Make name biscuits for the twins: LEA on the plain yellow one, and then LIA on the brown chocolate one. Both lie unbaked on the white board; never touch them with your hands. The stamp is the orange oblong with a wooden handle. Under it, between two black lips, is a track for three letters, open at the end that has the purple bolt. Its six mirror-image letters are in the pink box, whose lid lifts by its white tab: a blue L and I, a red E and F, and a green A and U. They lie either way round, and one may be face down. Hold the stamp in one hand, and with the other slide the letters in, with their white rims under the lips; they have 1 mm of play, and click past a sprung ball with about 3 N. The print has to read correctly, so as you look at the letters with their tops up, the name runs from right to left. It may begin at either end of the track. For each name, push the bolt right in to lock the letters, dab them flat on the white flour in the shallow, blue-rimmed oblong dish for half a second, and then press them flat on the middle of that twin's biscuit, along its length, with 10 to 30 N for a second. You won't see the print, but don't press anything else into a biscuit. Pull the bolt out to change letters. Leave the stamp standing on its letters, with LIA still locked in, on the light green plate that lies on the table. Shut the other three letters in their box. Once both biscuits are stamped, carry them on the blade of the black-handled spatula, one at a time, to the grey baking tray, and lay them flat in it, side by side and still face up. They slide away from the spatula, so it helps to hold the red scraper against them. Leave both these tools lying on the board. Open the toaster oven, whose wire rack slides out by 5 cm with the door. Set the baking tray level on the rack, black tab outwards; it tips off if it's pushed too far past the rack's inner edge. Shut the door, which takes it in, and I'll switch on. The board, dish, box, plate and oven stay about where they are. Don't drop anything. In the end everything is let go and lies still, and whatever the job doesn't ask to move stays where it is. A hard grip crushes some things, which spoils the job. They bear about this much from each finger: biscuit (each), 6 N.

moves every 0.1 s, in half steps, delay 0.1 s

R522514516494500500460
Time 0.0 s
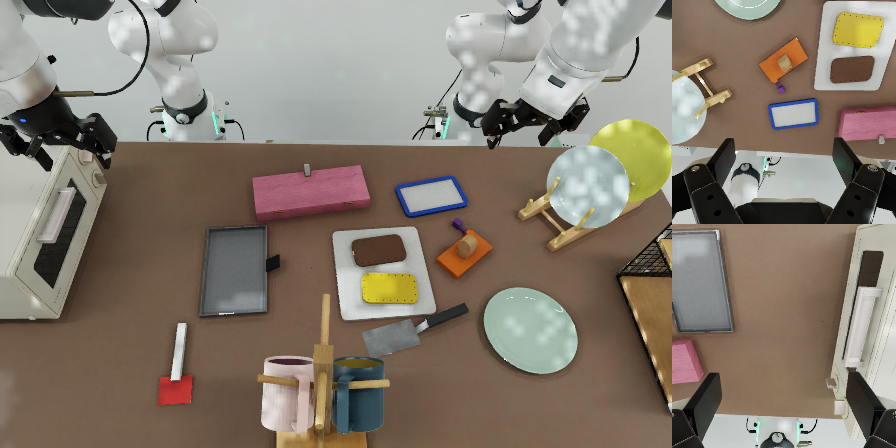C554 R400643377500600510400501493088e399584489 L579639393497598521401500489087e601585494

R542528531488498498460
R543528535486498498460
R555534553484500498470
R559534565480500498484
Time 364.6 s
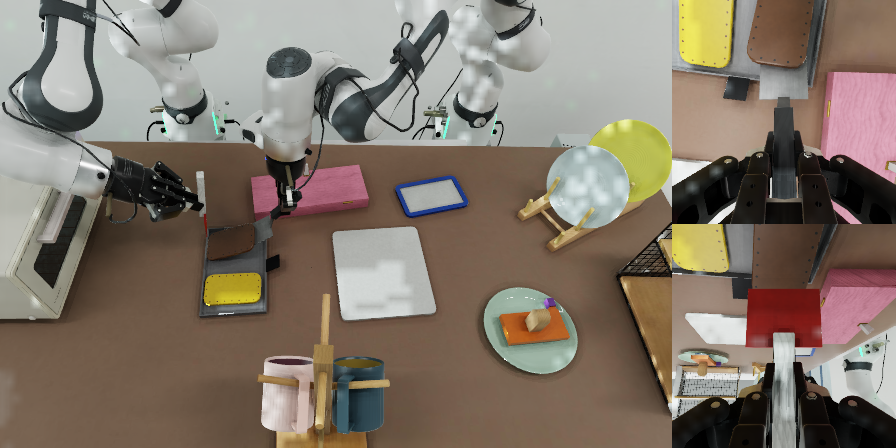C554 R437681392575564517478500598015e397585487 L479697400493600497478501597019e573599478

L566494521
L566492523
L564494525502506504490
L560496527502504506490
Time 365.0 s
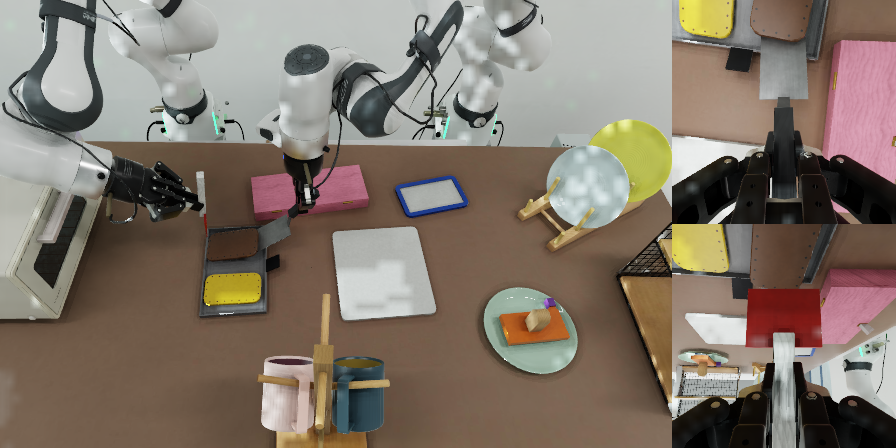C554 R437681392575564517478500598015e397585487 L488695401495600497478502597019e577595481

L562496527502504508490
L558494525502506508490
L552492523502506510490
L544492521502506510490
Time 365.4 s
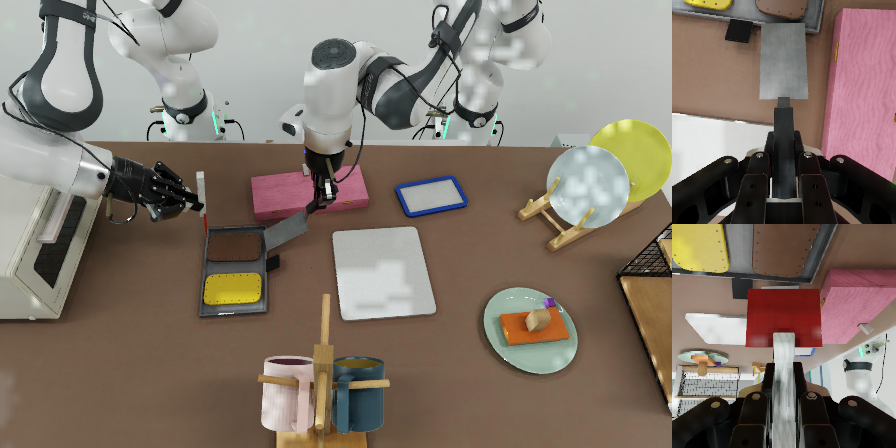C554 R437681392575564517478500598015e397585487 L497694404494600496478502597019e582591486

L534494521502506510490
L526496518502506508490
L518498516502506508490
L512500512502504508490
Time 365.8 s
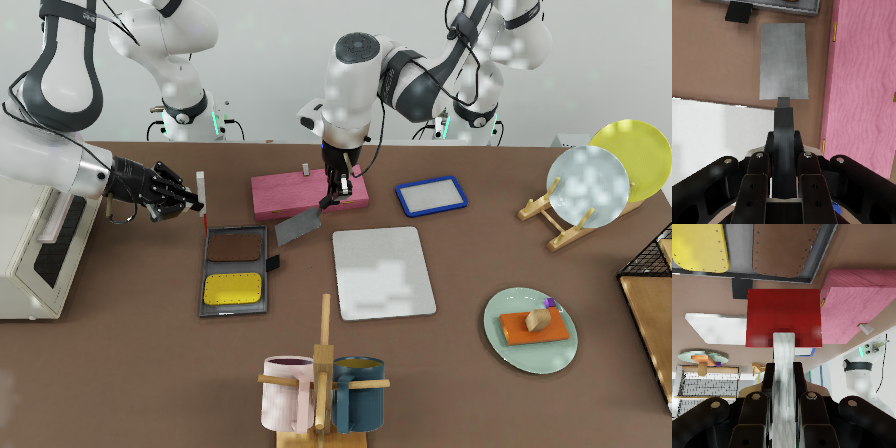C554 R437681392575564517478500598015e397585487 L504692405492600496478502597019e586588491

L510500510502504508490
L510500510502506508490
L510498510502506508490
L504498508502506506490
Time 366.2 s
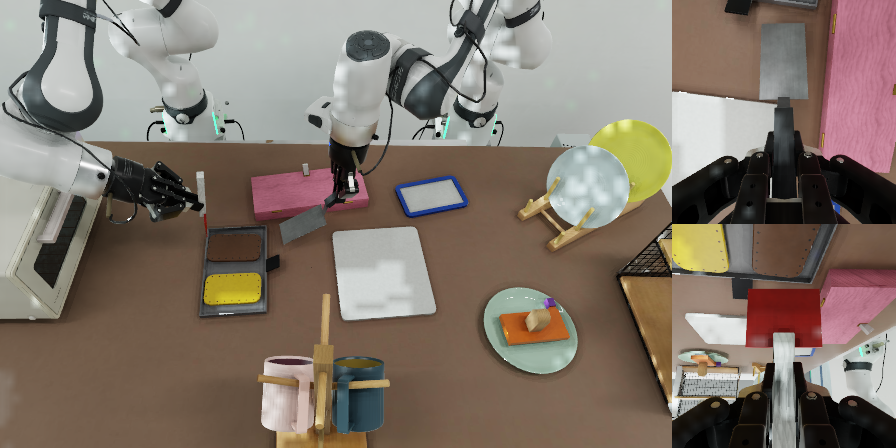C554 R437681392575564517478500598015e397585487 L507692406490599496478502597019e588587494

L500498506502506506490
L494500506502506506490
L492502506502506506490
L490502504502506506490
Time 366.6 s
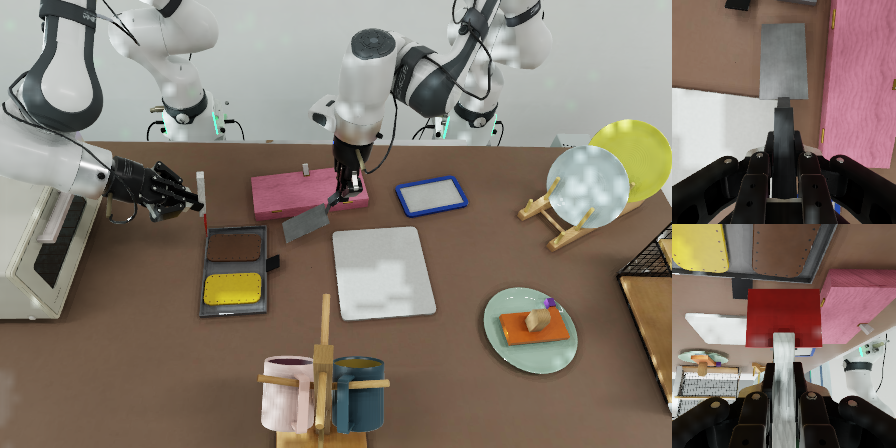C554 R437681392575564517478500598015e397585487 L508692407490599496478502597019e589586495

L490502504502506506490
L492502504502504504490
L496502502
hold
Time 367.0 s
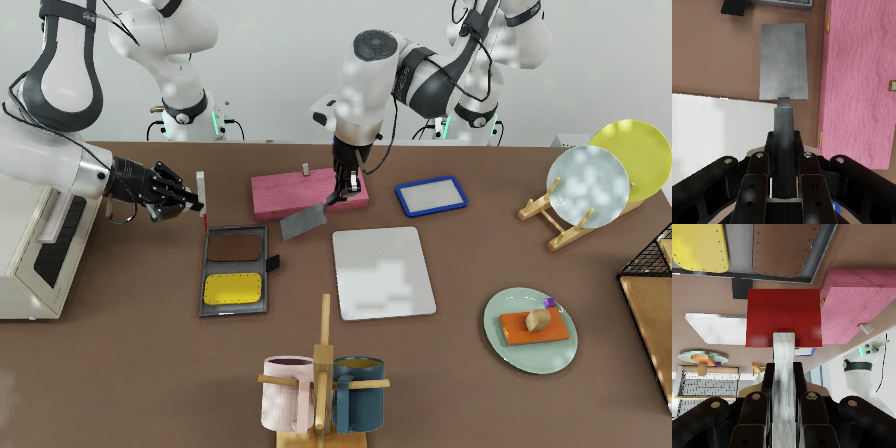C554 R437681392575564517478500598015e397585487 L507692407488599497480501598019e589586495

hold
hold
hold
R502466500 L506478490500500502490
R502434500 L514458482500502504490
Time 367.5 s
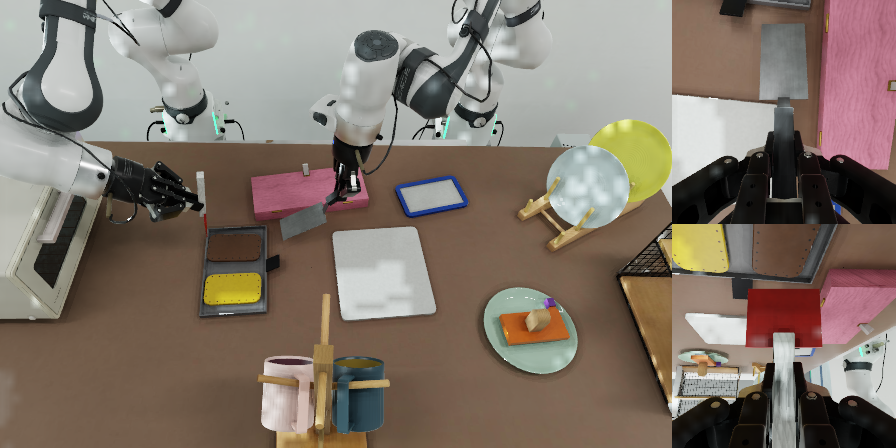C554 R437681392575564517478500598015e397585487 L507692407488599497480501598019e589586495

R518434500498494510490 L533466461498502510490
R534442507500490518490 L549482445498504512490
R546460513500486528490 L561504435500504514490
R552484513499484532490 L563522431498504516490
